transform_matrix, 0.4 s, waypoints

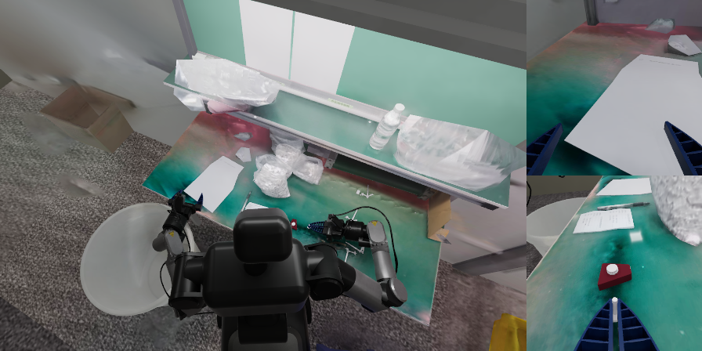R 232 -263 44, 30 88 -38, 92 -36 -11, 4. L 432 318 69, 92 -25 -29, -26 -97 0, 102. Camera -128 -29 1233, 48 -2 -88, -6 -100 -2
right matrix: 0.234 0.925 0.301 0.232 0.315 -0.365 0.876 -0.263 0.920 -0.110 -0.376 0.044; gripper: 0.004
left matrix: 0.283 -0.259 0.924 0.432 -0.078 -0.966 -0.247 0.318 0.956 -0.002 -0.293 0.069; gripper: 0.102

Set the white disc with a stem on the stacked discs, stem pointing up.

right matrix: 0.087 0.943 0.321 0.239 0.256 -0.333 0.908 -0.232 0.963 0.004 -0.270 0.049; gripper: 0.000
